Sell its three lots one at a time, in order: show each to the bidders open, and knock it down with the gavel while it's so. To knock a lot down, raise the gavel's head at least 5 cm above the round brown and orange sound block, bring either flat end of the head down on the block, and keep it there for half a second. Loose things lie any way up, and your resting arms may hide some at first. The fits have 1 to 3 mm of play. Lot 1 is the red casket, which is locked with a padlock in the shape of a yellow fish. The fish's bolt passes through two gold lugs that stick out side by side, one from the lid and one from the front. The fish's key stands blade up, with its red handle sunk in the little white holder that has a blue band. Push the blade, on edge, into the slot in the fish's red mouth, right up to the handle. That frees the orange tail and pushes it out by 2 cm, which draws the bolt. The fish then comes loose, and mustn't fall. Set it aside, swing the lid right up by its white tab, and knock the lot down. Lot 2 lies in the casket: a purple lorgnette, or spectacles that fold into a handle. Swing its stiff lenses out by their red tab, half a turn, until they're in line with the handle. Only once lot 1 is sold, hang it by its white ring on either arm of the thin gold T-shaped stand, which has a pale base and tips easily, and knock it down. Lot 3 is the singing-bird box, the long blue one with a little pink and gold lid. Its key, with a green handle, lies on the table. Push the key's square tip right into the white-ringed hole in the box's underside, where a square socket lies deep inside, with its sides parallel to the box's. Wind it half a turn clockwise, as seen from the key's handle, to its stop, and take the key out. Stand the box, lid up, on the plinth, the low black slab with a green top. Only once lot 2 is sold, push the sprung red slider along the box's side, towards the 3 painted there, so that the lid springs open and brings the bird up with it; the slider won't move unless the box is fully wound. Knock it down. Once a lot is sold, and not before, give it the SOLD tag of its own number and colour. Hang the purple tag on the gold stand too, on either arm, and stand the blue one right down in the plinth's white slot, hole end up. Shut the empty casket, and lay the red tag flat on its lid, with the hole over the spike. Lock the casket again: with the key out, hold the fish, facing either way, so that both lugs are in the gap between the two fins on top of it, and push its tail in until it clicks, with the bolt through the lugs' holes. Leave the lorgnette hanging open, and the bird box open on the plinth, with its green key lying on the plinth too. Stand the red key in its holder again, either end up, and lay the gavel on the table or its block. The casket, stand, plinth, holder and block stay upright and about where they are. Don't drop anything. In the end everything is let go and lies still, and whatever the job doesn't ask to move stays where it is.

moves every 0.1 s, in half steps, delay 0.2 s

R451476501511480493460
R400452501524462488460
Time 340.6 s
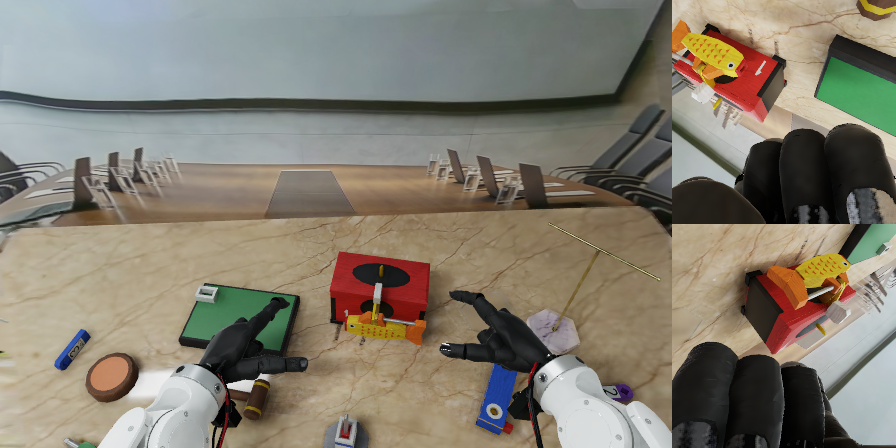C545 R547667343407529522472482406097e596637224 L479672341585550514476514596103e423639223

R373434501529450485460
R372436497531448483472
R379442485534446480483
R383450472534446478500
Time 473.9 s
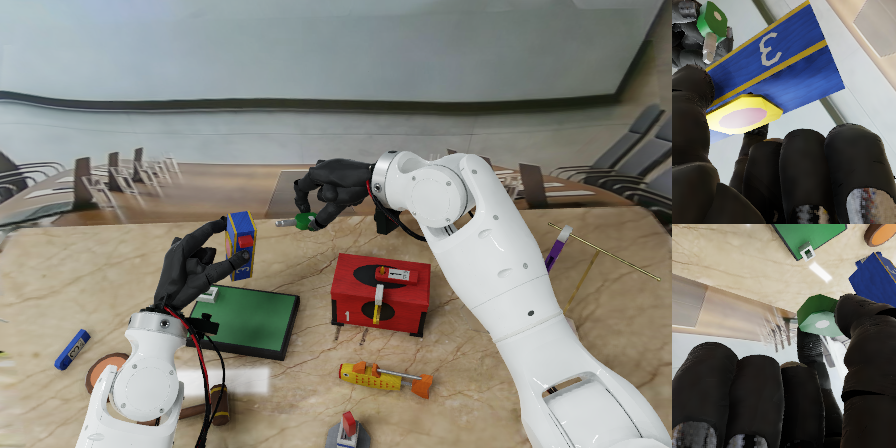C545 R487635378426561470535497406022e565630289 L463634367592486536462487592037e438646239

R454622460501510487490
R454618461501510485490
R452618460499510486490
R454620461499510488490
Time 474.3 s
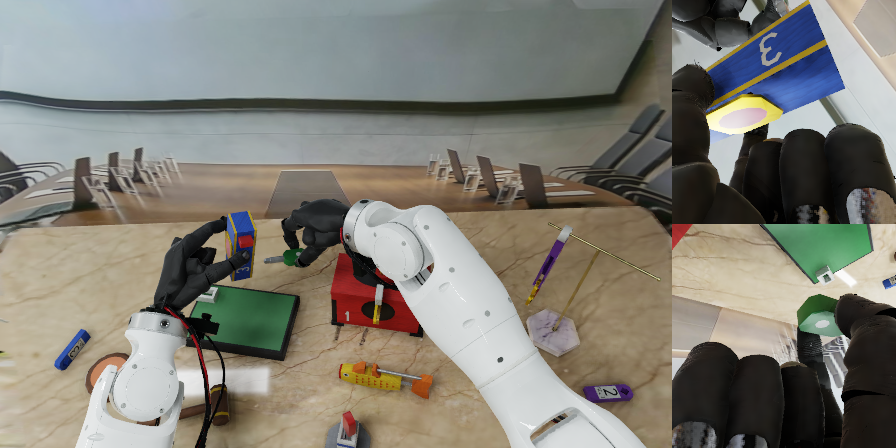C545 R479658373430568479526497404022e562635283 L463634367592486536462487592037e438646239

R454622461501510487490
R456624461501512485490
R454622460501512485490
R470576470498504492490
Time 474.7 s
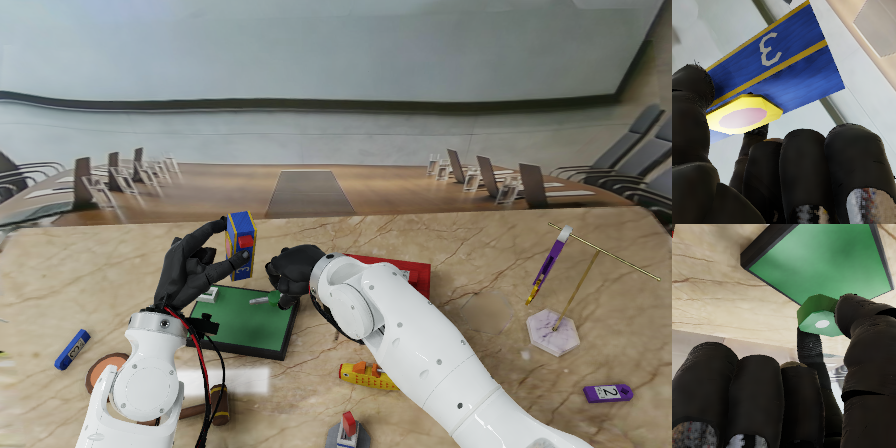C545 R471677368434574486518498402022e557638278 L463634367592486536462487592037e438646239

R489532480
R499506496
R500504498
R499504496
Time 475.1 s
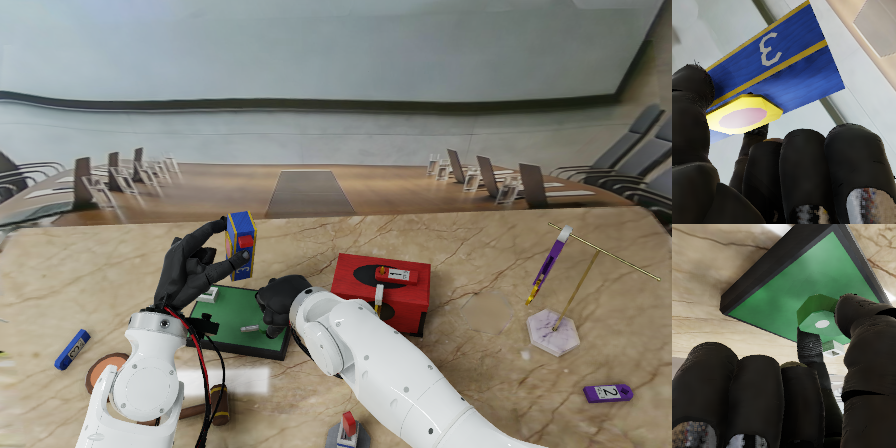C545 R468687365437576487516497401022e552639276 L463634367592486536462487592037e438646239

R499504496
R500502498
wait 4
R500516498
R500526498
R500526498
R498520499
R498516499500500498490
R500514500
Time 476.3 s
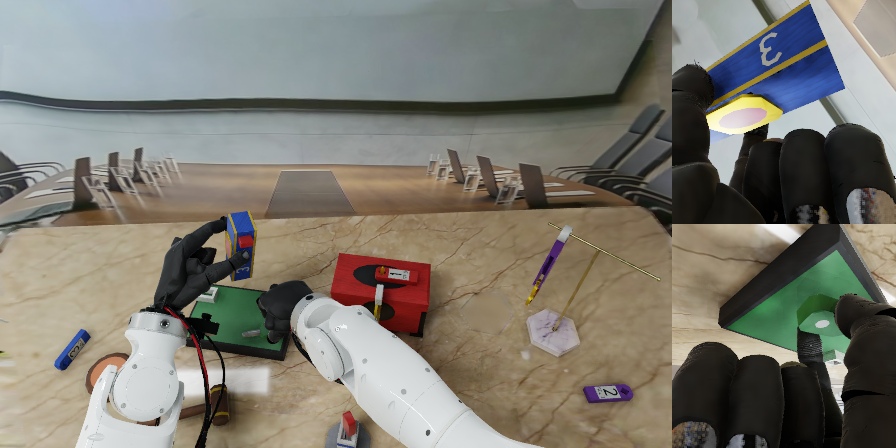C545 R468692364437576487516496401022e552639275 L463634367592486536462487592037e438646239

R499512502
R499504504
R499504504
R499506504
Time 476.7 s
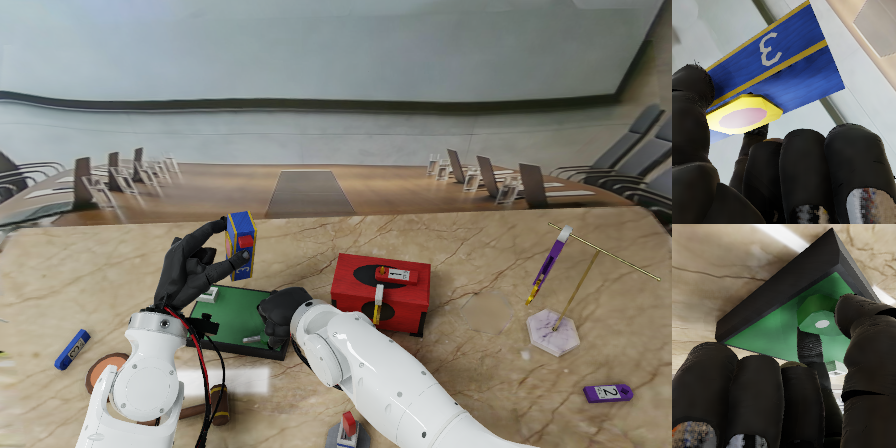C545 R468695364437576486516495401022e551639275 L463634367592486536462487592037e438646239

R499504504
R501500504
hold
hold
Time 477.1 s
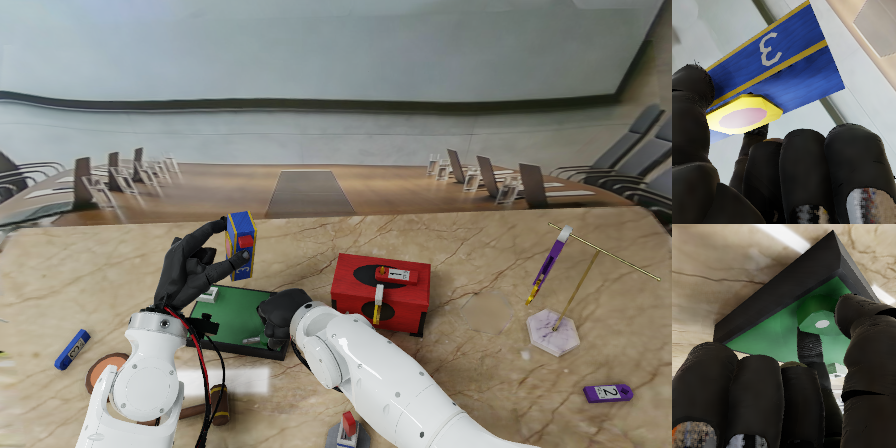C545 R467695364437576487516496401022e550639276 L463634367592486536462487592037e436646239

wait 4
R500500502500500498523 L494532510496508528490
R500500502500500500523 L490566519490514554490
R500500502500500500517 L480576527490516562490
L484574526490518562490
R520448499 L484574526488518564490
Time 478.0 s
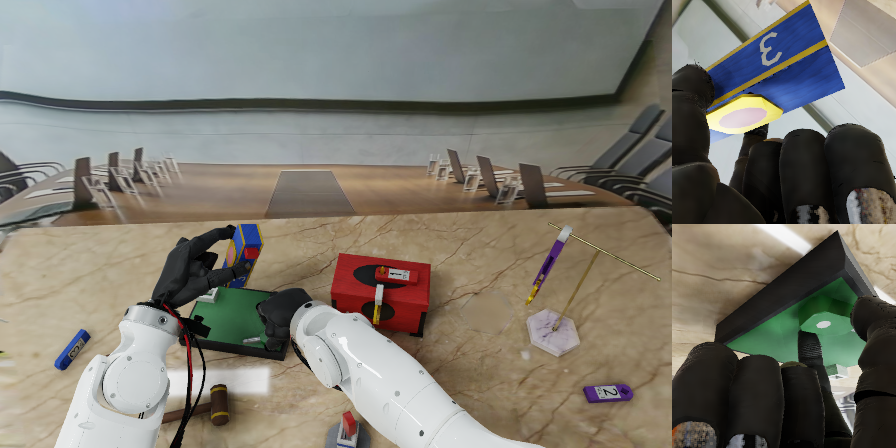C545 R467696364437577487516496401037e552639276 L462646370595516528475483595037e430643244

R541400499 L484572528488518564490
R576408484504502499500 L484570528490520562490
R606450463 L486570528490520562490
R625480448501502496500 L486572530490518562490
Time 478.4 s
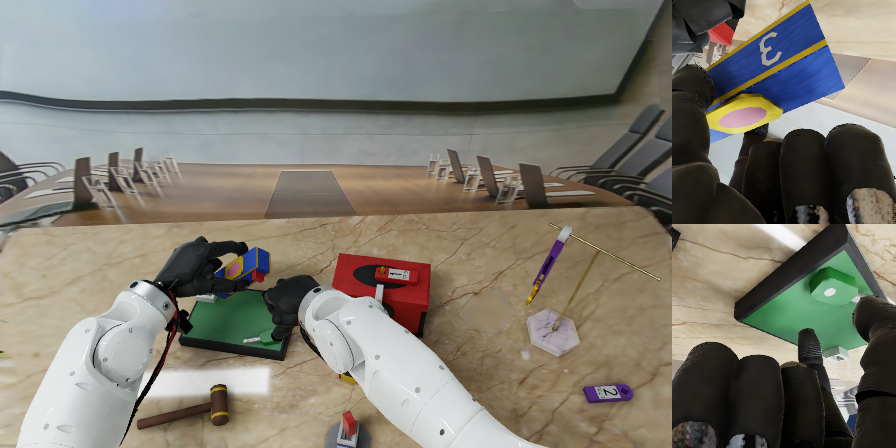C545 R476681364438578487516496401037e561640273 L459663374580559512496485599037e422637254

R624478449501500494500 L490570529490518562490
R622476449503500495500 L490572529488518562490
R624478452503500495500 L492570529487520560490
R625480448501500494500 L502538518494512534490
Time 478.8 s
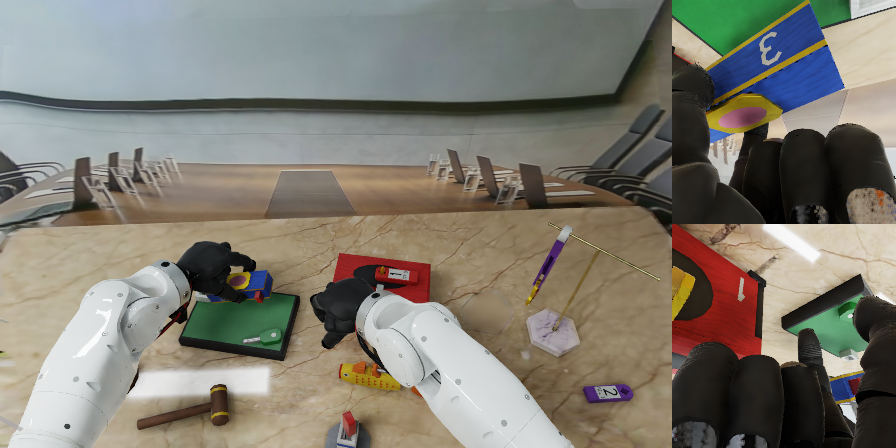C545 R501677354441580488515497401037e581642262 L455679379545589497513497599037e420632265

R624478450501502494500 L507504511500504508490
R624478450503502493500 L501496504
R626480450503500493500 L501496504
R629486455503500493500 L503496503
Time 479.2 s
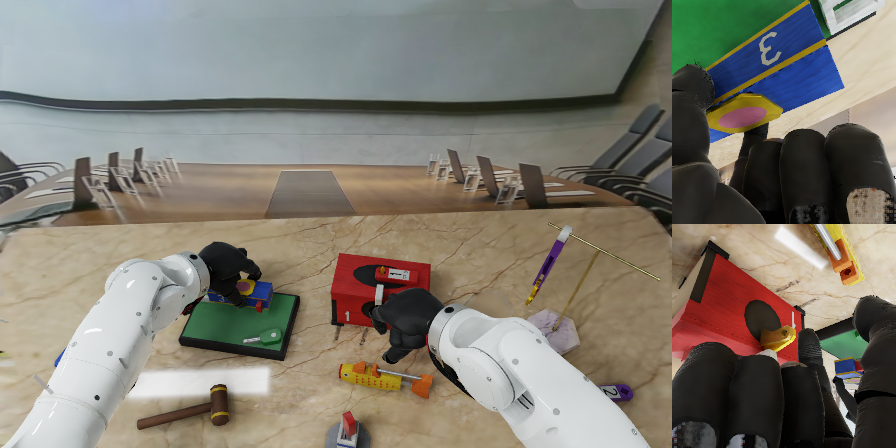C545 R530672343445583489515497401037e602634247 L455684381530595492518502598037e422630272

R631492461503502493500e571436428 L503496503
R633504471501502494500e557436437
R637514480500502492500
R640526494500502492500
